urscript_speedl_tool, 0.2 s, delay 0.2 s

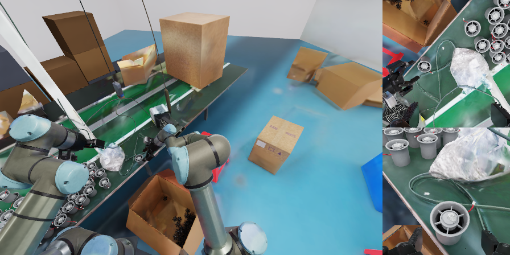R -353 904 602, -70 70 -15, -20 0 98, 75. L -468 565 427, -6 89 45, -100 -3 -8, 88. Camera 970, -2 72 69, 100 2 0

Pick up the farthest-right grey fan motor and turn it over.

speedl(in_tool([0.001, -0.002, 0.050, 0.01, -0.02, -0.01]), a=5) # right
rq_move(36) # right
speedl(in_tool([0.000, 0.000, 0.000, 0.00, 0.00, 0.00]), a=5) # left
rq_move(0) # left
